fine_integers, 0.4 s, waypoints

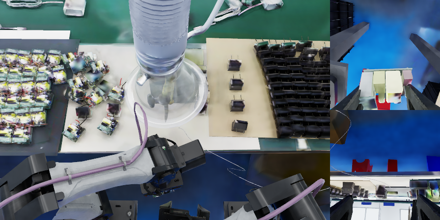R 12 -6 81, 64 -10 -76, 11 99 -4, 68. L 74 59 77, 0 1 -100, 24 -97 -1, 43. Camera -86 44 909, 41 0 -91, 1 -100 0
1242,-590,8060,1203,24355,-979,6791,7373,5934,7727,-31057,-3727,35,4298

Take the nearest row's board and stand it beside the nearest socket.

730,2083,8523,-16,23832,-195,6772,6733,2426,6476,-31248,-85,199,3176
